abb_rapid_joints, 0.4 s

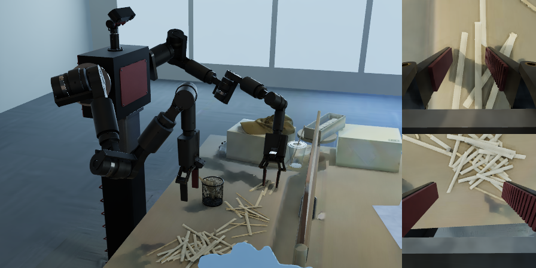R joints -69 60 127 -110 45 143 16, 446 -434 181, 0 2 -100, -1 -100 -2, 86. L joints 14 86 -37 -20 -94 62 65, 626 49 26, 2 -52 -85, -100 -4 0, 49. Camera 943 -1675 885, -32 88 -34, 94 35 0
T_ROB_R: MoveAbsJ [-69.1,60.5,126.6,-110.1,45.4,142.5,16.0], vmax, fine, tool0;
T_ROB_R: g_MoveTo 85.6;
T_ROB_L: MoveAbsJ [14.3,85.8,-37.3,-20.0,-94.0,61.8,64.5], vmax, fine, tool0;
T_ROB_L: g_MoveTo 48.7;

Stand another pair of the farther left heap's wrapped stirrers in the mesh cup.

T_ROB_L: MoveAbsJ [14.3,86.4,-37.4,-18.6,-94.2,61.3,65.5], vmax, fine, tool0;
T_ROB_L: g_MoveTo 49.8;
